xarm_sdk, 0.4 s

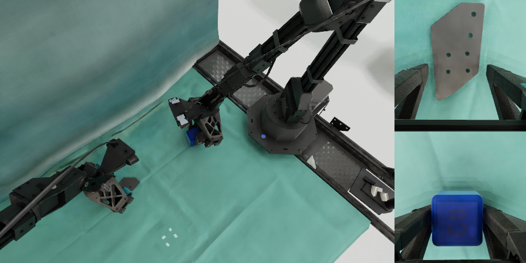R 151 -242 28, 13 41 -91, 95 -32 -1, 39. L 170 26 27, 3 -18 -98, -99 -17 0, 56. Camera -112 -27 724, 34 -30 -89, -67 -74 -1
right.set_servo_cartesian([151.3, -242.5, 28.3, -179.3, -25.1, 71.1])
right.set_gripper_position(594)
left.set_servo_cartesian([169.9, 25.7, 27.3, 179.8, -10.2, -80.0])
left.set_gripper_position(839)

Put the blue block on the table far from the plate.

right.set_servo_cartesian([150.6, -243.3, 27.6, -179.4, -24.6, 71.4])
right.set_gripper_position(843)
left.set_servo_cartesian([169.8, 27.0, 12.5, 179.9, -10.2, -80.3])
left.set_gripper_position(850)
